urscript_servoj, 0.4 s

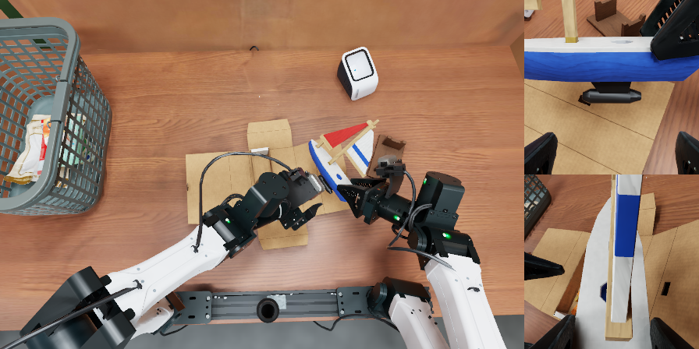R joints -13 53 25 -22 -52 -6, 249 -168 146, 58 68 -45, 43 -73 -53, 44. L joints -48 83 39 11 9 6, 239 -78 137, 41 -74 -53, -87 -49 1, 69. Camera 60 30 793, 33 -1 -95, -3 -100 0
servoj([-0.2231, 0.9284, 0.4322, -0.3797, -0.9005, -0.1006]) # right
rq_move(139) # right
servoj([-0.8372, 1.4450, 0.6749, 0.1872, 0.1549, 0.1004]) # left
rq_move(74) # left

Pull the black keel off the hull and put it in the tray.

rq_move(255) # right
servoj([-0.8379, 1.4532, 0.6851, 0.1916, 0.1455, 0.0985]) # left
rq_move(71) # left
